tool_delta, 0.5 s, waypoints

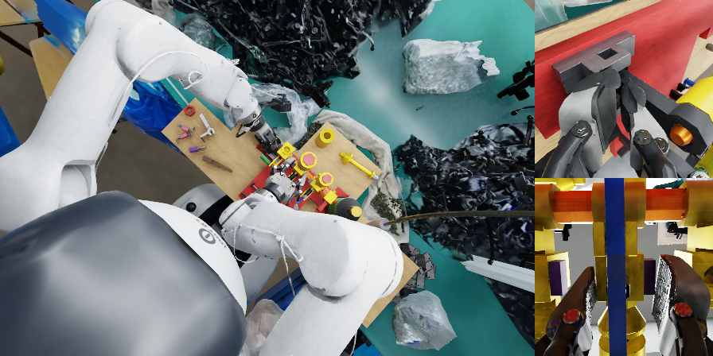R 88 797 92, 57 57 59, -72 0 70, 44. L 28 898 170, 50 70 -50, 52 -71 -48, 0. Camera 985, 0 100 8, 100 0 0

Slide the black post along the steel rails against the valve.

R500500500500500500515 L500503502499500500500
